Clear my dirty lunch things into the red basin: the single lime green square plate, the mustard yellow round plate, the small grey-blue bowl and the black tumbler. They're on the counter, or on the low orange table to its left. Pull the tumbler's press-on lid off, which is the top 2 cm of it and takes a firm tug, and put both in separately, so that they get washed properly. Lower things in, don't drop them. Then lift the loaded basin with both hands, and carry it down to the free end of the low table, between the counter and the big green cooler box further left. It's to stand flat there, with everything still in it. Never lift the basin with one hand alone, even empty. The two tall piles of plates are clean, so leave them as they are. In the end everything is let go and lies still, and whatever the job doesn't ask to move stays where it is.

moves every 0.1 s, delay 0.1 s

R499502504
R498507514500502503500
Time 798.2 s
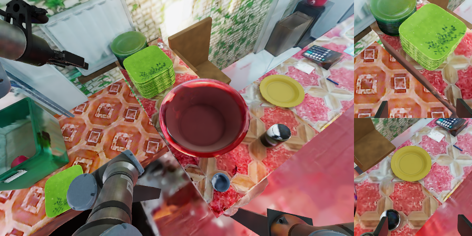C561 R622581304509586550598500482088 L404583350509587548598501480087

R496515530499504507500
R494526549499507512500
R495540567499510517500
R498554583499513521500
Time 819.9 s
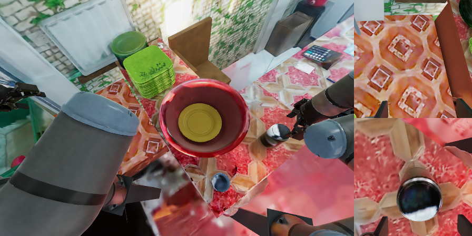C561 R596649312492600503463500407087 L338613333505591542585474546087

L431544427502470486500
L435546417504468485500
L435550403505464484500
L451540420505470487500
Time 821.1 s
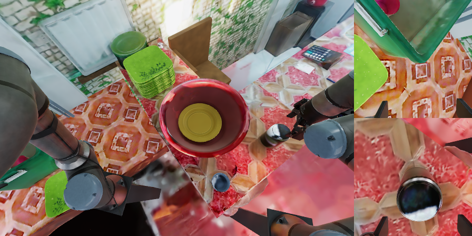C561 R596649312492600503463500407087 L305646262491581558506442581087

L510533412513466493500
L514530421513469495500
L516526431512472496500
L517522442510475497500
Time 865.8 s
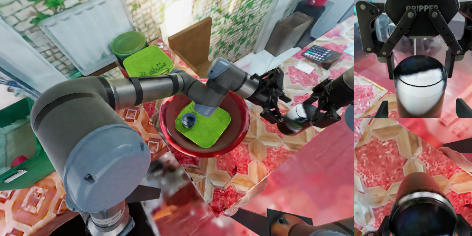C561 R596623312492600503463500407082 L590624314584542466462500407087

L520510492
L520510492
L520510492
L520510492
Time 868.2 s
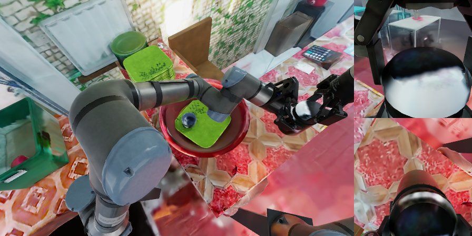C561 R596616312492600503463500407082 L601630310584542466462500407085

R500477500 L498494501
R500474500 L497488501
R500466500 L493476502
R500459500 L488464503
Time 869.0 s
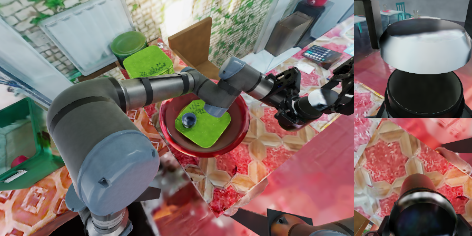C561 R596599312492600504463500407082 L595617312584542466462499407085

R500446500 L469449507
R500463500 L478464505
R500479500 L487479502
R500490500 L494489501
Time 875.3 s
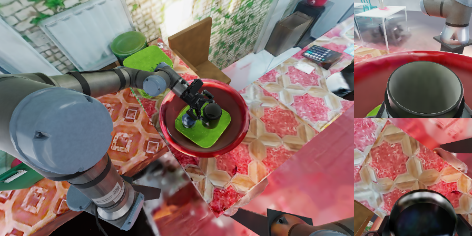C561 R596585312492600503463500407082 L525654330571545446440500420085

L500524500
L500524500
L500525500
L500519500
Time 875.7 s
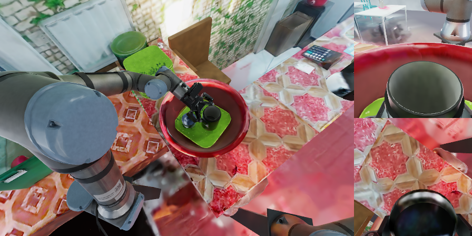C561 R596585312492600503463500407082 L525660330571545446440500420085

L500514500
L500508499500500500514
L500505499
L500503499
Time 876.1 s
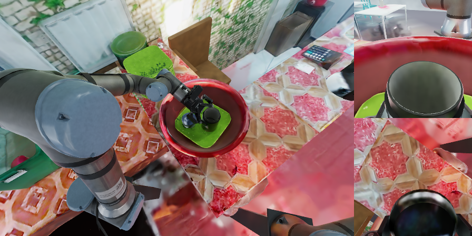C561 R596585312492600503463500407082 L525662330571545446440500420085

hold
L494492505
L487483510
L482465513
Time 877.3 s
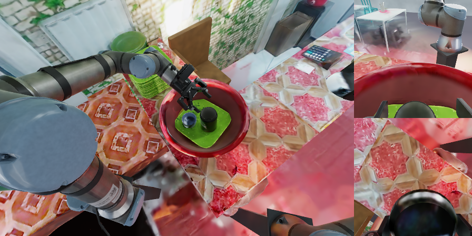C561 R596585312492600503463500407082 L513631334571545446440500420087

L443427499
L454443499
L450443498
L464459498
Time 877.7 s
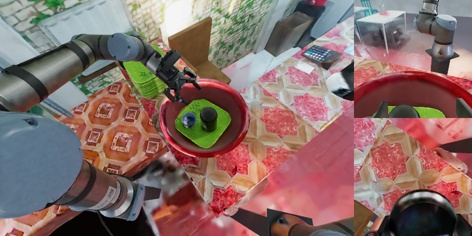C561 R596585312492600503463500407082 L503617334571545446440500420087

L474471499
L485482499
L492490499
L496494499
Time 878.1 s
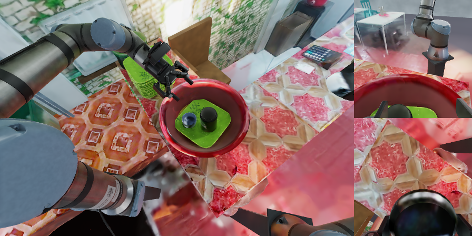C561 R596585312492600503463500407082 L497611334571545446440500420087

L498496499
L499497499
L500498500
hold
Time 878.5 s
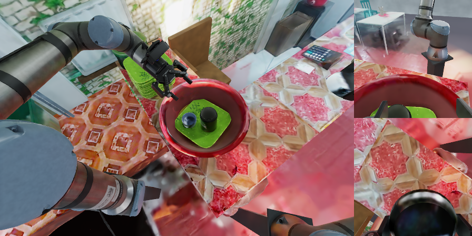C561 R596585312492600503463500407082 L496610334571545446440500420087

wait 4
L499504500502501500500
L496511500508505500500
L490523501516512500500
L483536502527520499500
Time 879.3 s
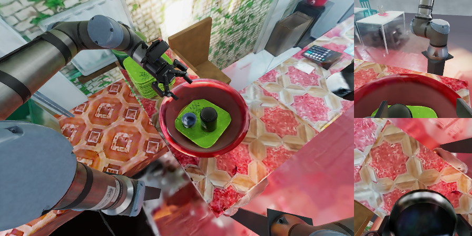C561 R596585312492600503463500407082 L496611334570547447438503422087

L476548507537529499500
L470558513545536499500
L464565522551543500500
L459567532555548502500
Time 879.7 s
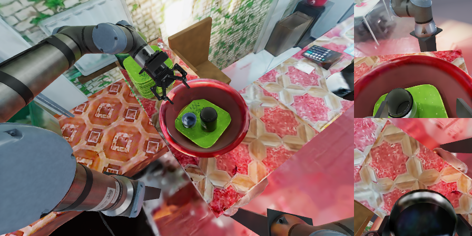C561 R596585312492600503463500407082 L490623336557564449421526444087

L456564542556550504500
L455558550555551507500
L456549555551550509500
L459539556547546511500
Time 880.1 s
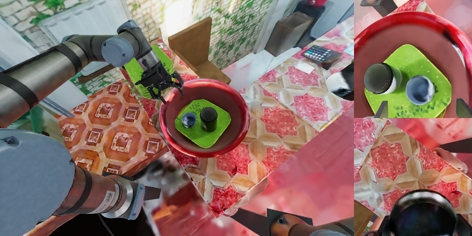C561 R596585312492600503463500407082 L478640348533588468407536503087

L464528553540541512500
L470519546533534511500
L478512535524525509500
L485507523515516506500
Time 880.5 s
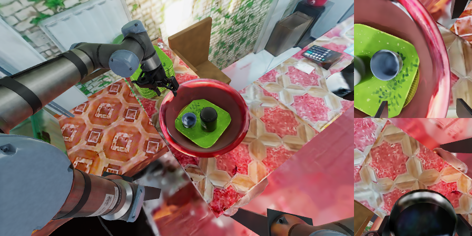C561 R596585312492600503463500407082 L471646359518598487411522539087

L491503513509509504500
L495502506504505502500
L498501502502502501500
hold
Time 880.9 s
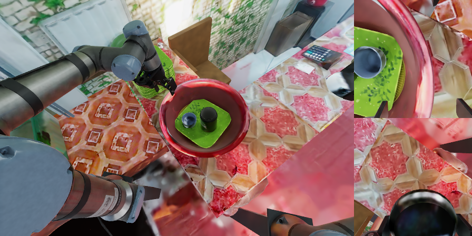C561 R596585312492600503463500407082 L470646361516598492413518545087

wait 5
R498500502500499500490
R493503508500495500490
R486507518500489500490
R475512529500481499490
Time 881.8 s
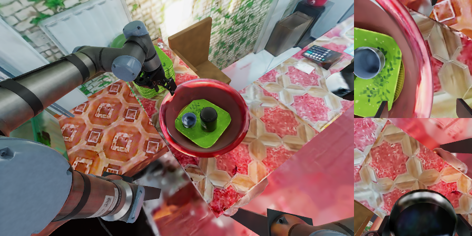C561 R595586313492600503466500406082 L469646361515599492413517546087

R464519540500473499490
R453525549500465499490
R442532557500458499490
R432539562500452499490
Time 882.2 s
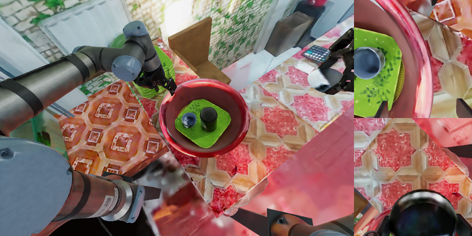C561 R587590322492600501488500401082 L469646361515599492413517546087

R421547564500447499490
R412554564500443499490
R404560562500441499490
R425548546500454499490
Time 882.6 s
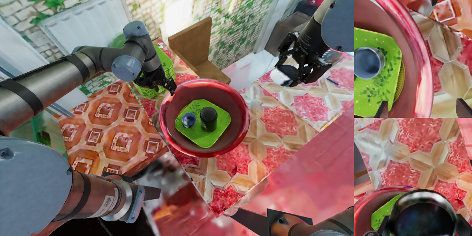C561 R568602338493600498532500405082 L469646361515598492413517546087

R421552542500454500490
R418556537500453500490
R409563535499449500490
R404569532499446500490
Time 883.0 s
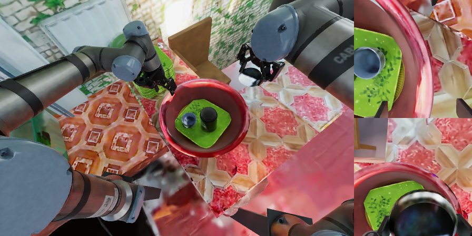C561 R548615348495600495566500425082 L469646361515598492413517546087

R404571527499447501490
R408569521499450501490
R416565515499454501490
R427557510499461501490
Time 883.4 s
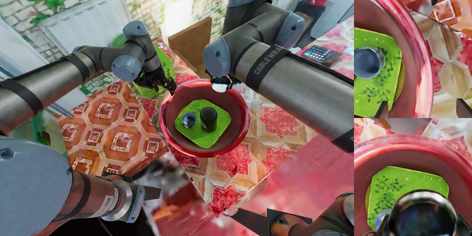C561 R524633355498600492593499464082 L469646361515598492413517546087

R441547505499468501490
R457535503499477501490
R472523501500485500490
R483513501500491500490
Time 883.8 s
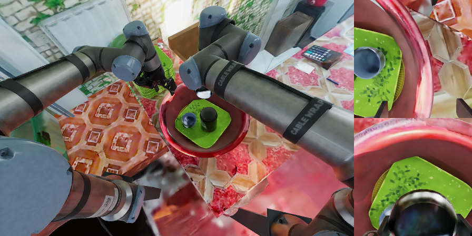C561 R513642356499600491599500485082 L469646361515598492413517546087

R490507500500495500490
R495504500
R497502500
R498501500
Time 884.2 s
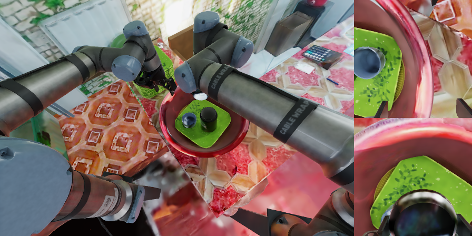C561 R511644356499600491599500488082 L469646361515598492413517546087

hold
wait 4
R499517501
R499556503
R500593501
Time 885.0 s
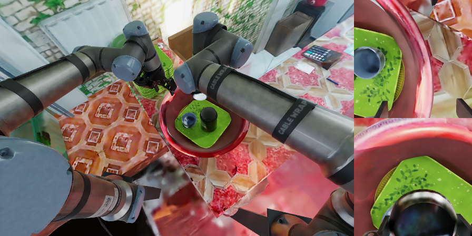C561 R510648357499600491599500488082 L469646361515598492413517546087

R502602499
R503582498
R503554497
R503530497
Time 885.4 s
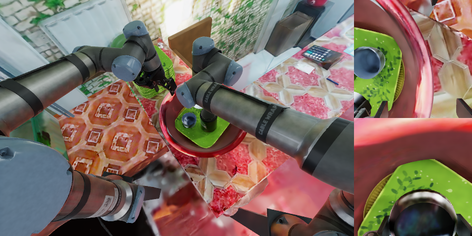C561 R510667356499600491599500488082 L469646361515598492413517546087

R502515498
R501506499
hold
R500496500
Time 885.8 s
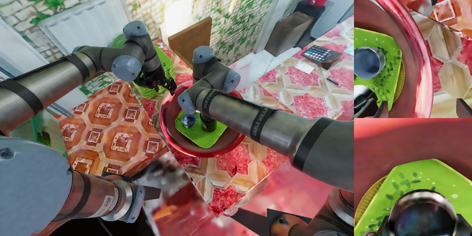C561 R511672356499600491599500488082 L469646361515598492413517546087

R500495501
R500495501
R500495501
R500495501
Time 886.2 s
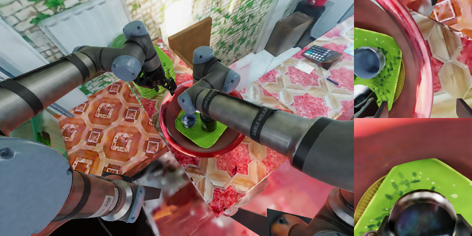C561 R511672356499600491599500488082 L469646361515598492413517546087

R500496501
R500498501
hold
hold
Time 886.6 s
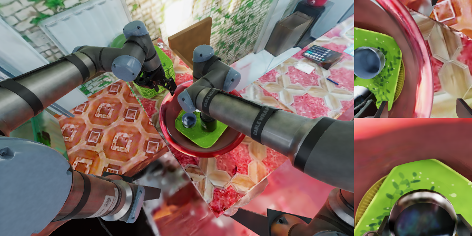C561 R511671356499600491599500488082 L469646361515598492413517546087

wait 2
R500507499
R500512499
R500518499
R500522499
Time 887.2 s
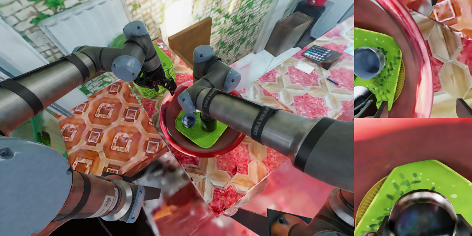C561 R511672356499600491599500488082 L469646361515598492413517546087

R500525499
R500525499
R500526499
R500526499
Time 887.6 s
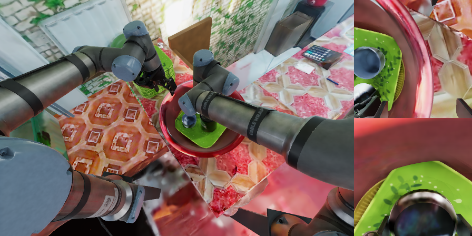C561 R511678356499600491599500488082 L469646361515598492413517546087

R500520499
R500515499
R500509499500500500514
R500506499500500500505
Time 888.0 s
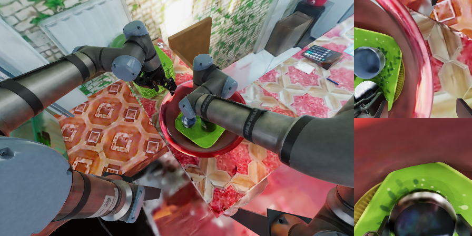C561 R511681356499600492599500488082 L469646361515598492413517546087

R500504498500500500506
R500503498500500499506
R500482498499500499496
R500460499499500499490
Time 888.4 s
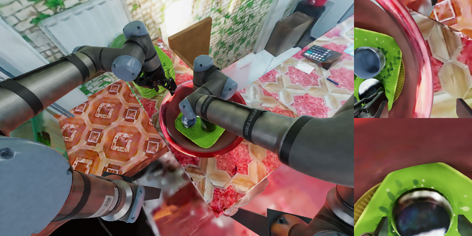C561 R511681356499600491599500488087 L469646361515598492413517546087

R509441498499500500476
R517427497500500500476
R530426494500500501481
R542427492501500500484
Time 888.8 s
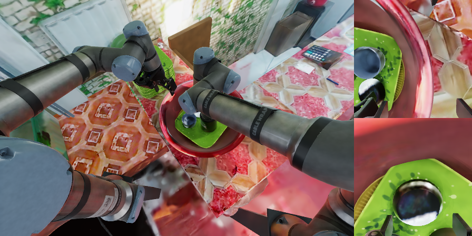C561 R513669355500600491599499488068 L469646361515598492413517546087

R550430490501500500494
R555432489
R544449491
R531464493
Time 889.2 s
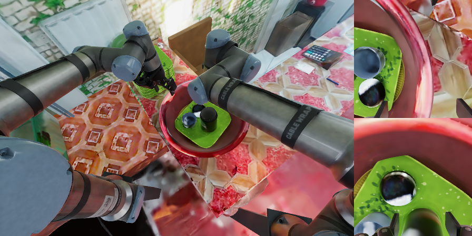C561 R526652353499600491599499488062 L469646361515598492413517546087

R518479496
R509488498
R505493499
R503496500
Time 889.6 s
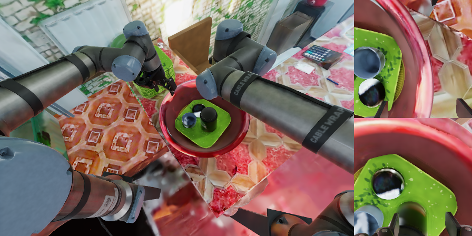C561 R529648352500600491599499488062 L469646361515598492413517546087

R501497500
hold
hold
hold
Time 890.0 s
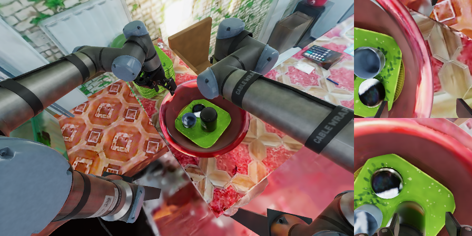C561 R529647352499600492599500488062 L469646361515598492413517546087

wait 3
R502500498500501501500
R509497493501503504500
R519493484503507507500
R531489473505511511500
R542487461508515515500
R551486449509517518500
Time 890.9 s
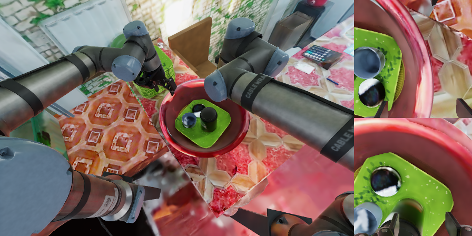C561 R534645348492600495598506482062 L469646361515598492413517546087

R557488439511519520500
R559492431511519521500
R558496427511519522500
R554501426511518521500
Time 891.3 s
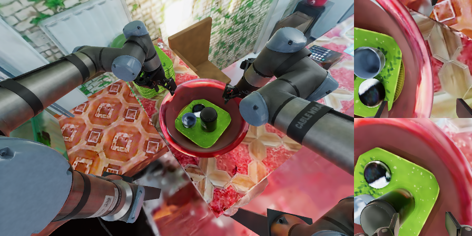C561 R547642334476597506592525469062 L469646361515598492413517546087

R547504430510516519500
R538507439509513516500
R528507453507510512500
R518506469504506508500
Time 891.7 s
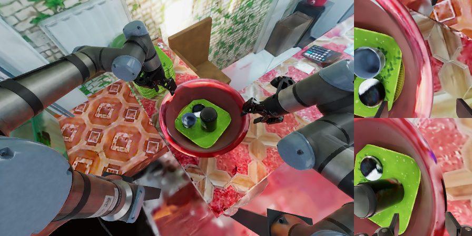C561 R558643318463591518582541460062 L469646361515598492413517546087

R511504482502504505500
R506503490501502503500
R503502495
R502501497
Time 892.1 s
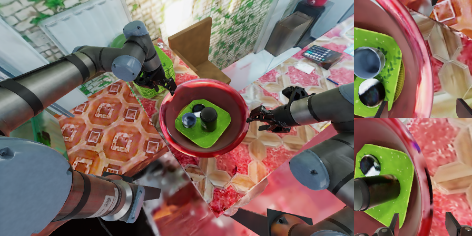C561 R561644314460589521579545459062 L469646361515598492413517546087

R501501498
hold
hold
hold
